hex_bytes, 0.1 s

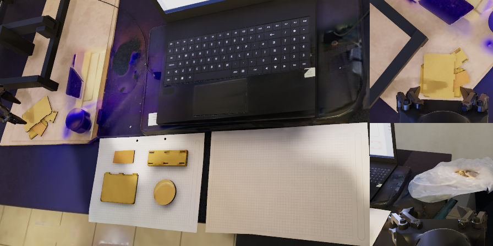R 157 539 122, -6 59 81, 100 -1 9, 89. L -886 652 390, -4 100 -5, 52 -2 -86, 82. Camera 716, -45 83 34, 88 48 0

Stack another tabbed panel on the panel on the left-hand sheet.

80080080080080080000081D8078767E37A0801131
